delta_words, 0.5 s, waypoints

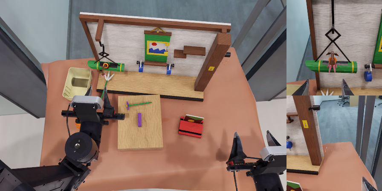R 282 622 127, -6 14 99, 100 7 5, 84. L -134 622 261, 6 3 100, 100 1 -6, 36. Camera 813, -1 93 37, 100 1 0

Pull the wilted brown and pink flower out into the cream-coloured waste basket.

R right 0 L right 7 up 2 away 16 tipaway 1 close 1
